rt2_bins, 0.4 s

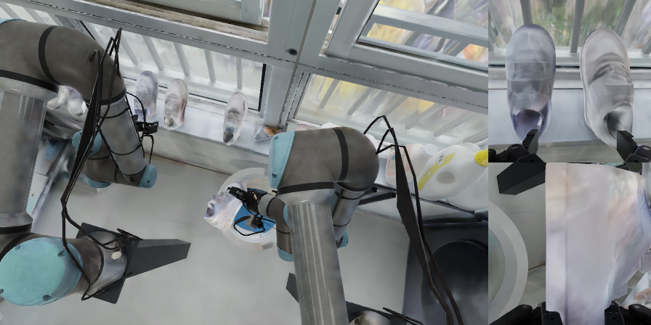R 309 89 69, 16 72 -67, 9 67 74, 42. L 487 489 119, 63 -11 -77, -7 -99 8, 87. Camera 155 3 1097, 26 7 -96, 27 -96 0

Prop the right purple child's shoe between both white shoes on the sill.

0 128 128 128 128 128 128 251 76 27 125 81 173 86 1
